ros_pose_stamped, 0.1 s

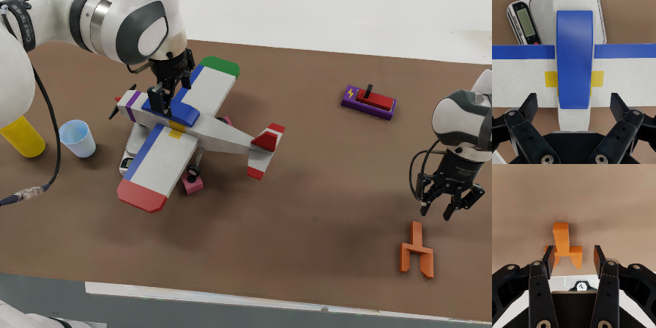R 355 -423 66, -48 7 -87, -13 -99 0, 50. L 515 201 201, -1 -1 -100, 95 -31 0, 88. Camera -4 8 856, 49 3 -87, 9 -100 2
right_pose: {position: {x: 0.3547, y: -0.4232, z: 0.0659}, orientation: {x: -0.966, y: 0.065, z: 0.250, w: 0.019}}
right_gripper: {position: 0.0502}
left_pose: {position: {x: 0.5148, y: 0.2008, z: 0.2013}, orientation: {x: 0.810, y: 0.587, z: -0.007, w: 0.004}}
left_gripper: {position: 0.0876}

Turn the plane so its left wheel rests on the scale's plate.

right_pose: {position: {x: 0.3547, y: -0.4234, z: 0.0659}, orientation: {x: -0.966, y: 0.065, z: 0.250, w: 0.019}}
right_gripper: {position: 0.0496}
left_pose: {position: {x: 0.5174, y: 0.2125, z: 0.2050}, orientation: {x: 0.802, y: 0.587, z: -0.096, w: 0.058}}
